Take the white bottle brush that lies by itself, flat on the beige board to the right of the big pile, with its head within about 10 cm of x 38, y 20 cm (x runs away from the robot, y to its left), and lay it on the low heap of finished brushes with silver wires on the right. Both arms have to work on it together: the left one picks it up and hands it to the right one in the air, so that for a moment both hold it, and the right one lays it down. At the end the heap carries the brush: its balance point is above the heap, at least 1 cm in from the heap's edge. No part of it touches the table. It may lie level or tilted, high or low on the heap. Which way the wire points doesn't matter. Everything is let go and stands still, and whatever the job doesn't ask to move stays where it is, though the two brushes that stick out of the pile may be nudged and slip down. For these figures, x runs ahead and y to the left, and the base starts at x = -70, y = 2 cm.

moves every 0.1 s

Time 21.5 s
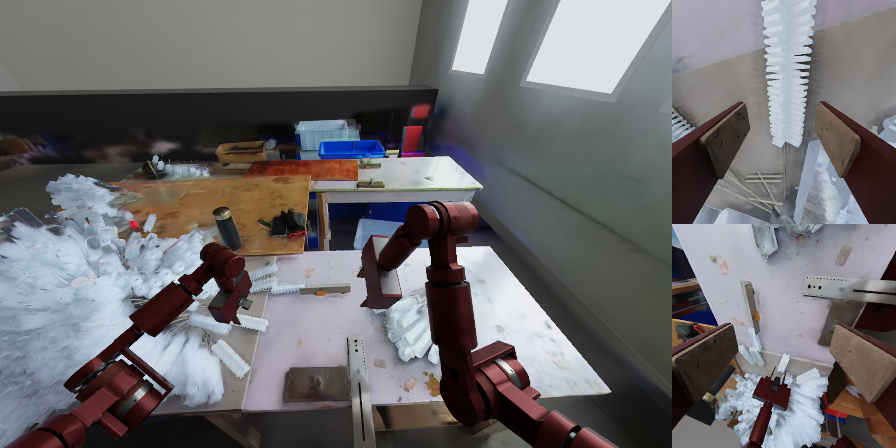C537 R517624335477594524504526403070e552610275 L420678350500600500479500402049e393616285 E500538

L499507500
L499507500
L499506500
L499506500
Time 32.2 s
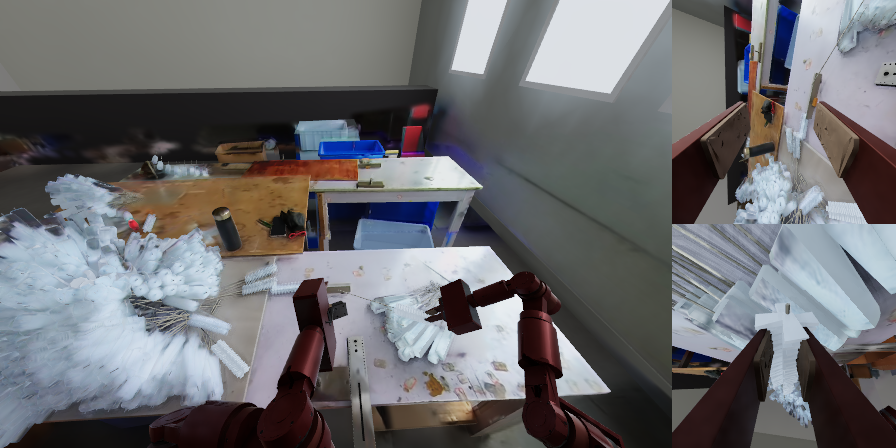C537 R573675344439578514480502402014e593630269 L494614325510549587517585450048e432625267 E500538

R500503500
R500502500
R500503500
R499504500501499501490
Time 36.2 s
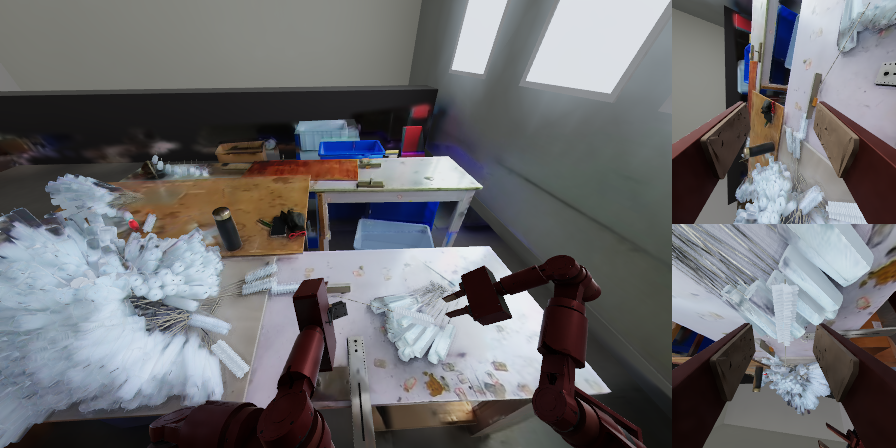C537 R584657342439578514481503402043e599627273 L494614325510549587517585450048e432625267 E500538

hold
hold
hold
hold
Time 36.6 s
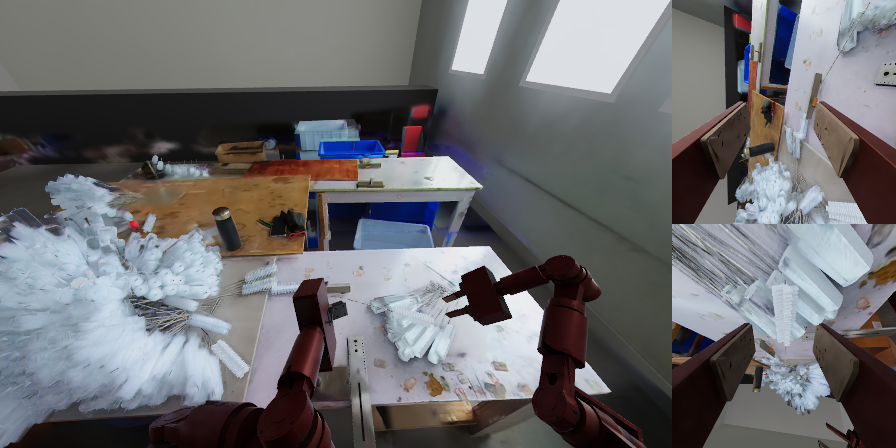C537 R584657342439578514481503402043e599627273 L494614325510549587517585450048e432625267 E500538

hold
hold
hold
hold
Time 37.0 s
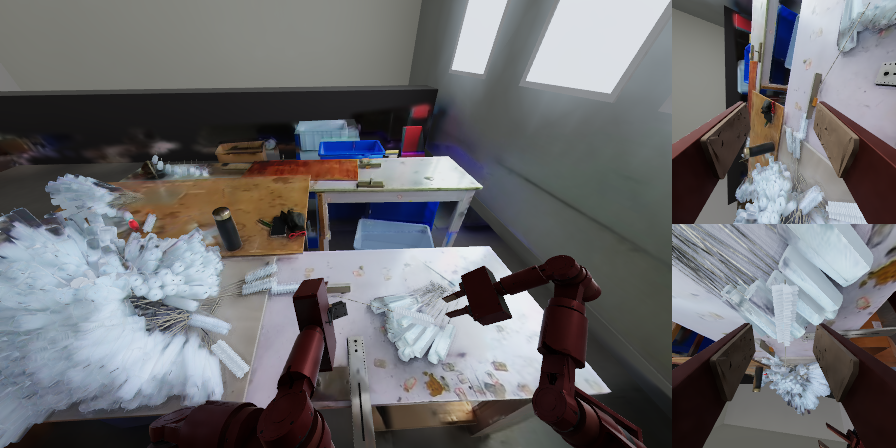C537 R584657342439578514481503402043e599627273 L494614325510549587517585450048e432625267 E500538

hold
hold
hold
hold
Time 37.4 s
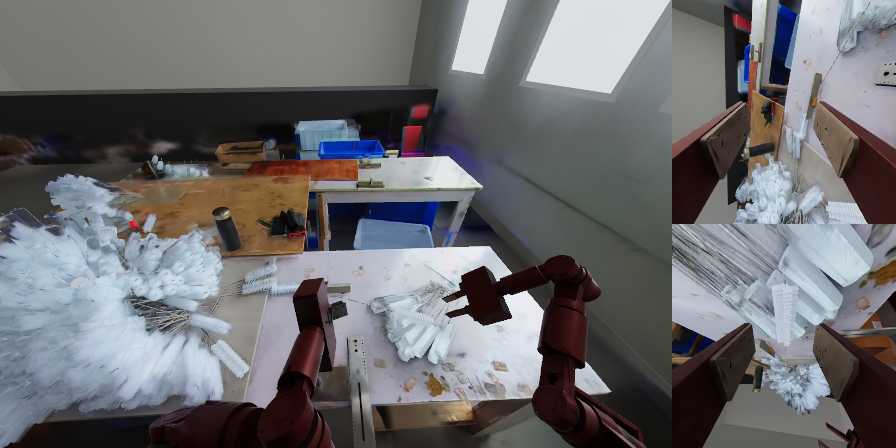C537 R584657342439578514481503402043e599627273 L494614325510549587517585450048e432625267 E500538

done
